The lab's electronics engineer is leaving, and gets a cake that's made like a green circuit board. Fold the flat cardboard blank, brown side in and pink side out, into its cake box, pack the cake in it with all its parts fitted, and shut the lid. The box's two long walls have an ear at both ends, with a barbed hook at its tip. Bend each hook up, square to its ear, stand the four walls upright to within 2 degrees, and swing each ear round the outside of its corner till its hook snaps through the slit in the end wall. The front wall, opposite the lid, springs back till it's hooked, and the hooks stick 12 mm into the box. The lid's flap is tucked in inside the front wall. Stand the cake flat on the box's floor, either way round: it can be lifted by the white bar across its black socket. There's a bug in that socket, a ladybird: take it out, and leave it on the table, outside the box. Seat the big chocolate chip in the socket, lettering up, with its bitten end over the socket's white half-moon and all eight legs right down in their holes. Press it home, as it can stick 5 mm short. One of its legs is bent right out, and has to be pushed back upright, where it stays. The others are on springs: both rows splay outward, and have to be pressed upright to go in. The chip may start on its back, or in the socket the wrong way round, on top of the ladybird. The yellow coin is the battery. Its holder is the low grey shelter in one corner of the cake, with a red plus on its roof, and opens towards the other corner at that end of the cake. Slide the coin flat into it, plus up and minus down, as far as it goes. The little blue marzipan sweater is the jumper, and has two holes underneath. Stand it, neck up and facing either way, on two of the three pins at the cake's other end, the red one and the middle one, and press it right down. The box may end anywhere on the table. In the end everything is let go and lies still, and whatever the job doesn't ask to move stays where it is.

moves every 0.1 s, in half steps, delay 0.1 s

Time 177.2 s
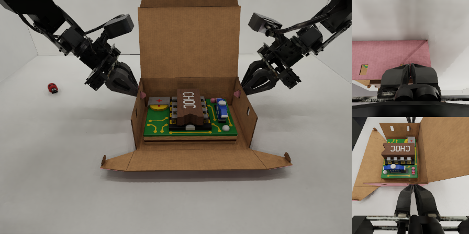C536 R540565360433574499499500600000 L476564359566575502498499600000

R542456483500502489500 L465458450494502517500
R537420460501502476500 L477436424490502530500
R528418426503500472500 L494452421466498540500
R523440404503498472500 L503478429443494548500
R518470388501498476500 L504502434441486559500
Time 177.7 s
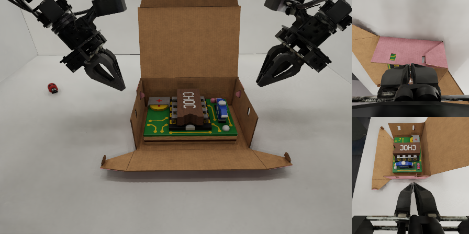C536 R547553349444583500500500600000 L472554345549586489490519598000

R518488385500498480500 L504504439450484569500
R513496408500498486500 L506506441469480574500
R510502431500500489500 L506504443483478576500
R507502465500500492500 L503504443504474575500
R504502484 L500506443518474575500
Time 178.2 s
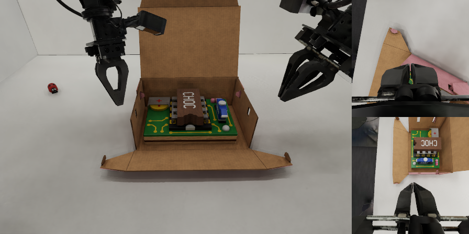C536 R549551332453588500499499600000 L473553331503596472453526584000

R500504494499502499500 L503506446537472565500
R499504496 L501508448549472558500
R500504497 L504508451562472542500
R500504497 L506508452571474531500
L509508455578476513500
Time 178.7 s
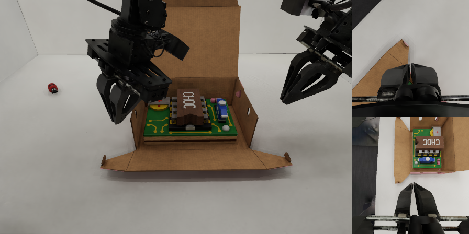C536 R549551331453589500499500600000 L476554318469595505429473565000

L507508453582478500500
L510508459582482477500
L511510463579486463500
L516534470566498465500
L518558473554506475500
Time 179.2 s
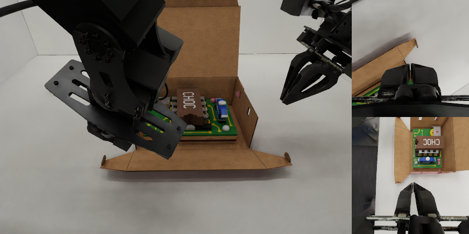C536 R549551331454589500500500600000 L480556307481583553411463526000

L524594484538512493500
L533616493528514506500
L527600501520512511500
L523576503513510510500
L514542503508506506500
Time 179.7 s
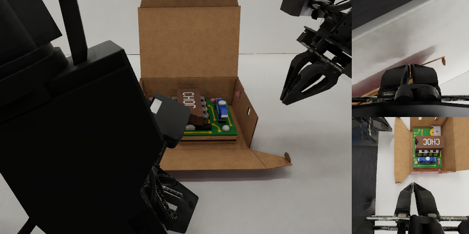C536 R549551331454589500500500600000 L485575304486571569411460522000

L507520504504504504500
L508506503503504500500
L511502500501504499500
L508502500
L507502501
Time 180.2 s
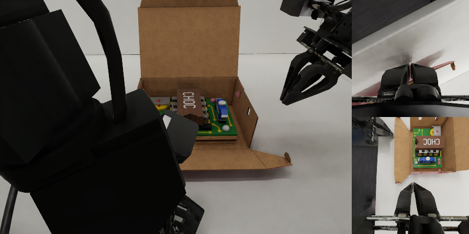C536 R549551331454589500500500600000 L487577304487570570411460523000

L506500503
L503502503
L503502503
L503502503
L501502504
L504502501
L503502503
L503502503
L503502503
L503502503
L503502503
L503502503
L501502504
L500502503
hold
R504500504 L499510518501498501500
R506502506499498501500 L497516534501498504500
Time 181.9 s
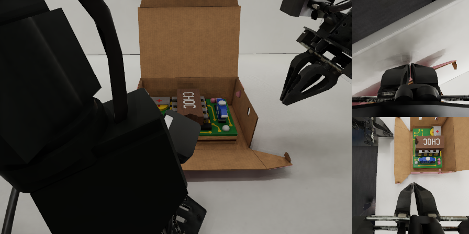C536 R549551331454589500500500600000 L488577304488570570411461524000

R506500508 L493514544
R504498510 L489506545
R500496494 L490494533499498501500
R499496476 L489488523496498501500
R497500463 L490472524490496499500
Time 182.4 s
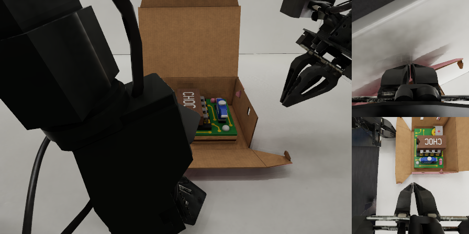C536 R549551329453588498499501600000 L488577310487571570411461523000

R497502460 L490462530486494494500
R497502460 L487456538477490492500
R497504463 L487460541473490490500
R497502475 L487474533480490492500
R499502479 L486482528486492494500
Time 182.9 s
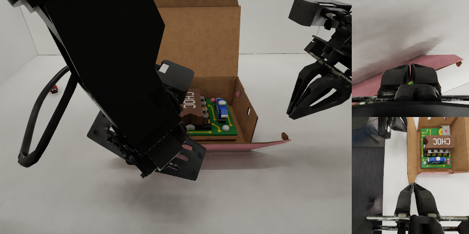C536 R549552321453588499500501600000 L488568317490582557407472524000

R500502480 L484488527487496499500
R497502480 L483490528489496500500
R497502483 L483492525492496500500
R499502490 L487494521
R499500496 L493496518497498500500
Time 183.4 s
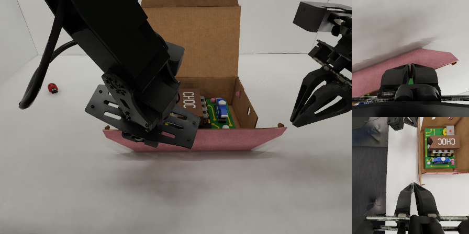C536 R549552317453588499500501600000 L487564321491586551406476524000

L493498518497498500500
L494498517
L497500514
R500500500 L497502508
L499502504
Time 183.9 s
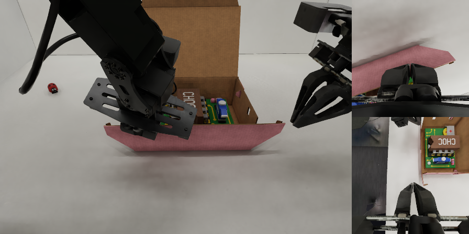C536 R549552317453588499500500600000 L486564323491587549406477523000

L496504501499502501500
L496504501
L496504501
L496504501
L494506503
L494506503
L494506503
L494506503
L494506503
L494506503
L494506503
L493506504
L494506503
L492506503
L494506503
R500506500 L489506503493504510514
R500512500 L482508504486508517508
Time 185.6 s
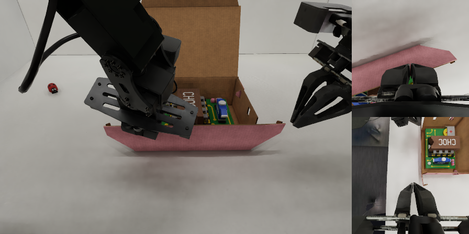C536 R548552317453588499499500600000 L486564322492587548406477526002

R497518500 L475506500469518523515
R496522499 L476502493455526523509
R493526499 L467504484445534513522
R492528497 L463508477439540501516
R490528499 L467508479445544484524
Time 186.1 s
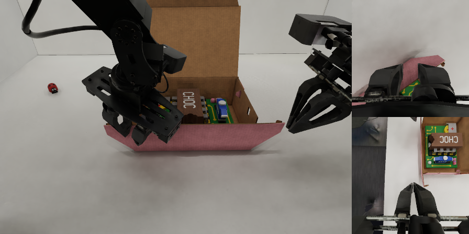C536 R548557318453588500499500600000 L479564320487597520423478559031

R492530497 L469508480452544475516
R492528497 L480508506472524480509
R490528496 L493508527487504490500
R490526499 L499508535
R492526497 L503506542
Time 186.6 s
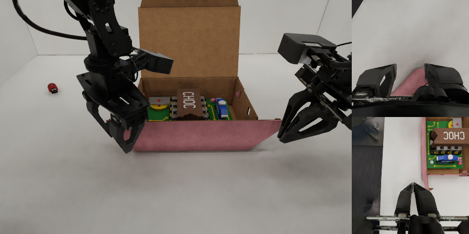C536 R546562318453588500499500600000 L475565320499600500435499576046

R493518521 L501504535
R493508544 L503502528
R496502566 L504502527
R497498571503502500500 L504502530
R497498559 L501502533
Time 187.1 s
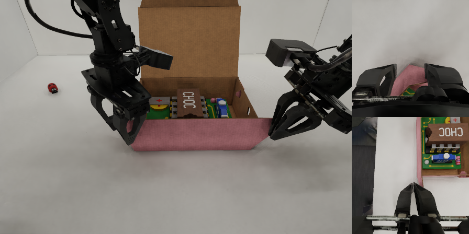C536 R545566326453588499500501600000 L475566326499600499435500576046

R499496549 L501502533
R499496544 L503502534
R500496542 L503502534
R500496540 L507502524
R500496537 L510502513
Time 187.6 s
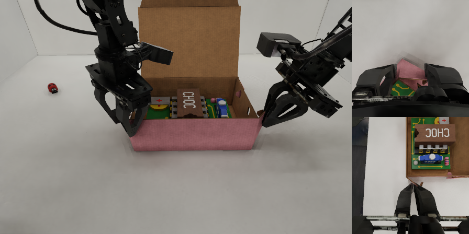C536 R545566334453588499500501600000 L475566331499600499434500576046

R501494533 L518502510
R501494527 L521502510
R497494520 L527500510
R493496513 L530500510
R486494508 L533500510
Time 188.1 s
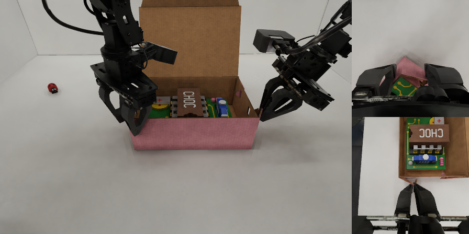C536 R544566338453588499500501600000 L477566331498600499434500575046

R480494508 L534500509
R475496506 L533502507
R475494508 L534500509
R470494507 L531502506503504497500
R467494507 L528500506504504496500
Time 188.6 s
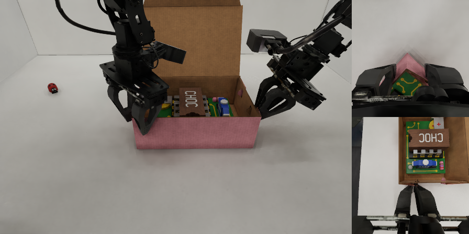C536 R542566339453588500501501600000 L481566332498600498434500575047

R463494506 L525500506504504496500
R463494506 L521500504
R460490503504494501500 L511498503
R459490501503492503500 L503494500504502496500
R463488500503492503500 L490496490503502494500
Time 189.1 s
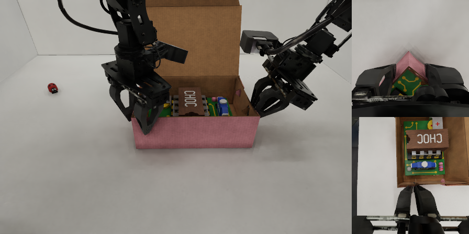C536 R539566339455589501502500600000 L480566332497600499433499575047

R470490499503494503500 L483496486503504494500
R486488497 L473484484
R500486494 L463474483
R521488496 L456436510
R535488499 L450406535499500496500
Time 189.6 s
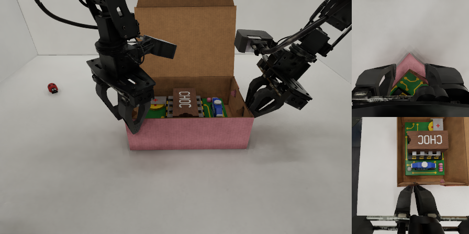C536 R537566339454589500499500600000 L475560329501600501436500577047

R544476507 L442422575477502483478
R544460513 L439450606460504469478
R528414509 L435472622451502462470
R516374510506502500500 L439478623452502460481
R506390508507500499500 L456482598463502469481
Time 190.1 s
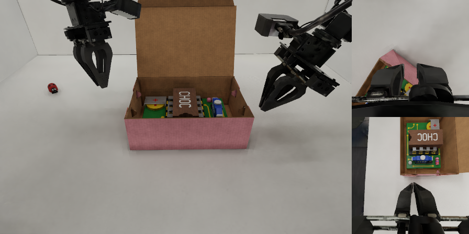C536 R544554339453588499501501600000 L460548349518595473443532576009

R503422508507498499500 L470486572473502476491
R477460506483520489500 L487490541487502484500
R452474506462544479500 L496494521496502493500
R428476504456560470500 L504498510
R422476504458568463500 L508500506
